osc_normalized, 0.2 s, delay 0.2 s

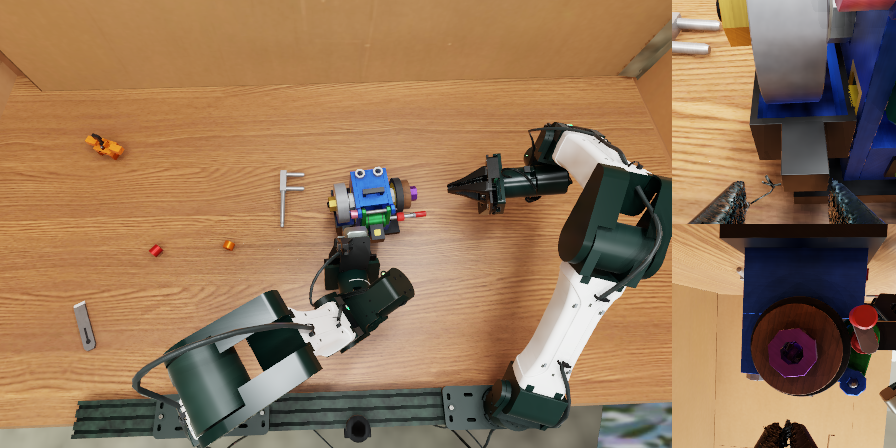R 396 -206 112, 8 94 -32, -100 7 -5, 0. L 306 10 52, 89 11 -43, 10 -99 -6, 29. Camera 62 39 785, 37 -2 -93, -3 -100 1

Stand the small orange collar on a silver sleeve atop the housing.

[0.000, 0.000, 0.000, 0.000, 0.000, 0.000, 1.00, -0.025, 0.007, 0.014, -0.001, 0.005, 0.004, 0.34]
